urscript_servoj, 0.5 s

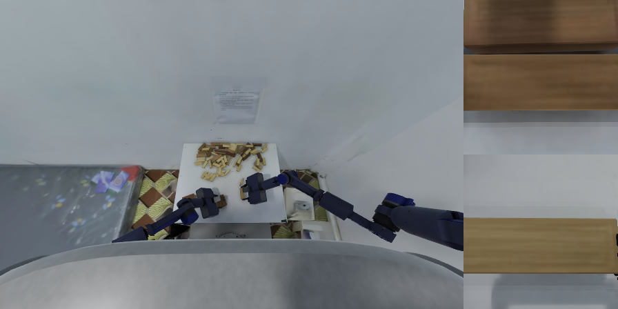R joints -70 72 35 -70 60 47 -72, 301 -77 55, -3 57 -82, 100 7 0, 65. L joints 81 88 -33 -70 -16 41 21, 257 73 20, 17 -47 -87, -94 -35 0, 65. Base. Head 0 63. Camera 94 -1 964, 45 -1 -89, -1 -100 1
servoj([-1.2287, 1.2589, 0.6140, -1.2153, 1.0556, 0.8269, -1.2489]) # right
rq_move(53) # right
servoj([1.4052, 1.5284, -0.5804, -1.2137, -0.2763, 0.7189, 0.3704]) # left
rq_move(52) # left
set_base([0.000, 0.000, 0.0000])
set_head([-0.0006, 1.0979])

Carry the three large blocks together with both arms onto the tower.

servoj([-1.1293, 1.5027, 0.5983, -0.8760, 1.0985, 0.9288, -1.5859]) # right
rq_move(88) # right
servoj([1.4051, 1.5284, -0.5803, -1.2137, -0.2762, 0.7193, 0.3695]) # left
rq_move(83) # left
set_base([0.000, 0.000, 0.0029])
set_head([0.0000, 1.0951])
